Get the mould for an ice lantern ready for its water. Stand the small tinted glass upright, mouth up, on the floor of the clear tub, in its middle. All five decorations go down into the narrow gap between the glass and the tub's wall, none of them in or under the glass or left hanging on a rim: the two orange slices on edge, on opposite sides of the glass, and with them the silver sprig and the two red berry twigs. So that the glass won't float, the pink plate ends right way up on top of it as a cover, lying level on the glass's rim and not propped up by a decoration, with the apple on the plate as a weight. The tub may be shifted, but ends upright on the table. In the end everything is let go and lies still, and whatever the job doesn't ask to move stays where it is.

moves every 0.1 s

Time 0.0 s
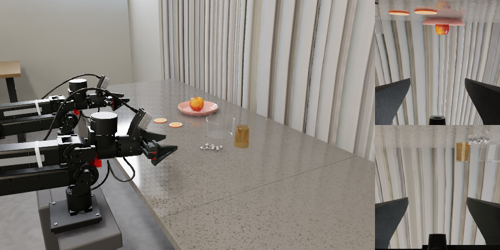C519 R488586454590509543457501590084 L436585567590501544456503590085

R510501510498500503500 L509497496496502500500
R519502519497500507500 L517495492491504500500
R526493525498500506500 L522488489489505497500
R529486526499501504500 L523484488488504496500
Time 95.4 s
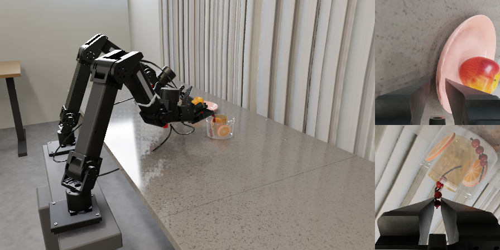C519 R523589530586514549452553570009 L492611601558575531566434536023

R500506500
R499505500 L501501500500500500477
R499505499 L501501500500500500477
R500504499 L499502499499500500489
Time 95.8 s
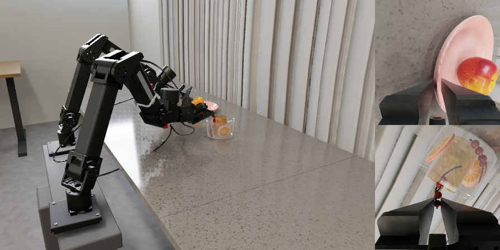C519 R523590530586514549452553570009 L493610602559575532566433535011

R500504499 L498503499499500501490
R500504500 L499503499499500501490
R499503500 L499503499
L498502499
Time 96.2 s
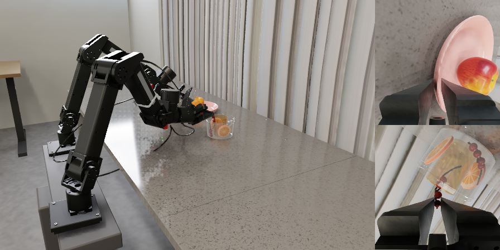C519 R523590530586514549451553570009 L493610602559575532566433535011

L498502499
L498502499
L499502499
hold
R500500500500500501514 L499498500501500499490
R500500500500500501509 L499495500501500497490
R500499500500500500506 L499488500502500497490
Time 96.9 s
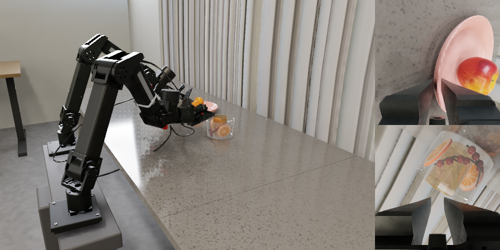C519 R523591530586516549451553569018 L492610601559574531565433536011

R500497500 L500481500502500497490
R501486500 L502475498502502497490
R501476500 L505470496502503496490
R497480490 L510463486503505495490
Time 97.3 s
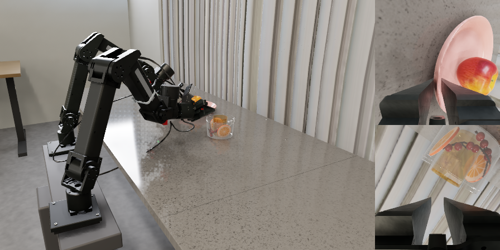C519 R523586529586514549451553570018 L491607599558576529568435535011

R492492479 L512459478503507494490
R493501481 L511466481503506494490
R492498477 L510470482503505495490
R489496471 L510471479503505496490
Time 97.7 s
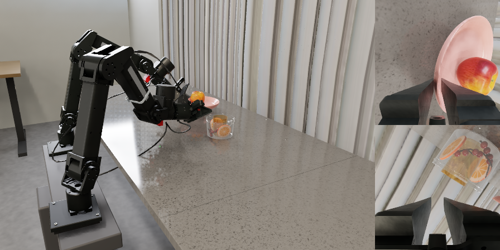C519 R519585521586516549451553569018 L493599590560576525570435530011

R489494469 L511469477503506495490
R489494469 L511468476503506494490
R487495467 L511470475502505494490
R489495469 L511471475502505495490
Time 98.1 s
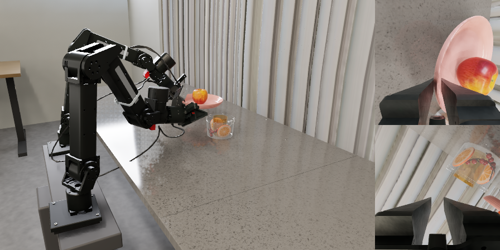C519 R515584508586515549451553570018 L495594579562576520572435523011

R489494469 L512471475502505494490
R488495467 L511471474502505494490
R488496469 L512472474502505494490
R488497469 L512473474502504494490
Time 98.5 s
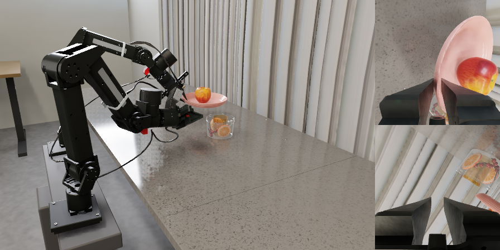C519 R510582495586514549452552570018 L497589568564576514574435517011

R487498467 L512474473502504494490
R488498469 L512475474501504494490
R488498469 L513475473501504494490
R487499467 L513476472501504494490
